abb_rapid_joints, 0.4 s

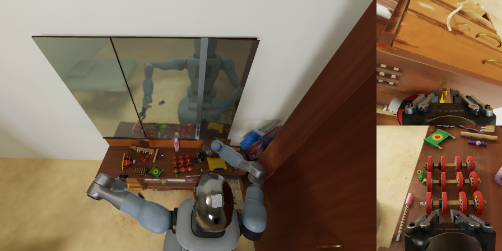R joints 7 66 -52 62 26 -14 -60, 534 47 87, -10 61 -79, 99 16 0, 23. L joints -43 -21 147 -80 42 29 0, 426 690 25, 66 35 -66, -46 89 0, 21. Camera -124 76 1340, 66 2 -75, 3 -100 0
T_ROB_R: MoveAbsJ [6.6,66.1,-52.3,62.2,26.1,-14.1,-59.9], vmax, fine, tool0;
T_ROB_R: g_MoveTo 22.8;
T_ROB_L: MoveAbsJ [-43.2,-21.3,147.2,-79.7,41.9,29.1,0.0], vmax, fine, tool0;
T_ROB_L: g_MoveTo 21.1;

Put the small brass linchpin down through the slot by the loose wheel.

T_ROB_R: g_MoveTo 21.9;
T_ROB_L: MoveAbsJ [-37.7,-21.8,141.8,-76.2,42.0,28.3,-0.9], vmax, fine, tool0;
T_ROB_L: g_MoveTo 20.4;
